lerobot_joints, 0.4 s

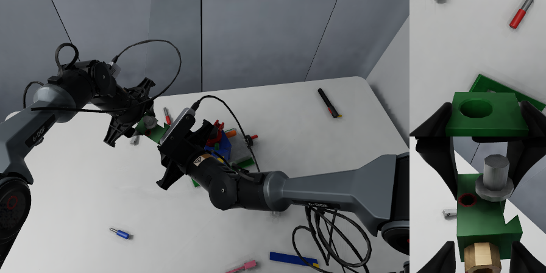R joints 57 115 -64 55 -30 -65, 360 81 174, 78 46 -43, 62 -69 37, 39. L joints -16 111 -87 -13 51 -58, 428 137 165, 25 -27 -93, 69 -62 36, 49. Camera 10 48 710, 55 -8 -83, -14 -99 0
{"right_j1.pos": 57.1, "right_j2.pos": 115.4, "right_j3.pos": -63.7, "right_j4.pos": 55.3, "right_j5.pos": -29.6, "right_j6.pos": -64.6, "right_grip.pos": 39, "left_j1.pos": -15.8, "left_j2.pos": 111.3, "left_j3.pos": -87.0, "left_j4.pos": -13.5, "left_j5.pos": 50.6, "left_j6.pos": -57.8, "left_grip.pos": 49}

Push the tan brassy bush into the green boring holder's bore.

{"right_j1.pos": 58.0, "right_j2.pos": 113.1, "right_j3.pos": -60.8, "right_j4.pos": 57.0, "right_j5.pos": -29.3, "right_j6.pos": -65.7, "right_grip.pos": 39, "left_j1.pos": -15.3, "left_j2.pos": 111.3, "left_j3.pos": -87.1, "left_j4.pos": -12.8, "left_j5.pos": 50.4, "left_j6.pos": -57.3, "left_grip.pos": 5}
